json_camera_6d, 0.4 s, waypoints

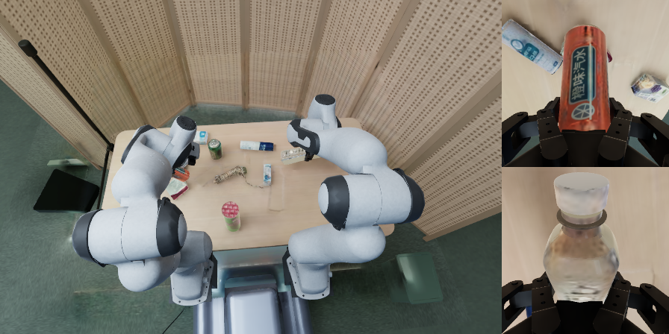R 252 -62 1194, -1 52 85, -12 85 -52, 54. L -353 6 1150, -42 47 78, 7 87 -49, 54. Camera 1218, 0 -48 -88
{"right": {"position": [0.252, -0.062, 1.194], "rotation": [0.993, 0.104, -0.055, -0.117, 0.846, -0.519], "gripper": 0.054}, "left": {"position": [-0.353, 0.006, 1.150], "rotation": [0.906, 0.154, 0.395, 0.067, 0.868, -0.493], "gripper": 0.054}}

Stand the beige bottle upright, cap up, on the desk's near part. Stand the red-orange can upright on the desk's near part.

{"right": {"position": [0.248, -0.026, 1.144], "rotation": [0.770, 0.361, -0.526, -0.603, 0.681, -0.415], "gripper": 0.015}, "left": {"position": [-0.396, 0.081, 1.129], "rotation": [0.537, 0.209, 0.817, 0.360, 0.820, -0.446], "gripper": 0.014}}
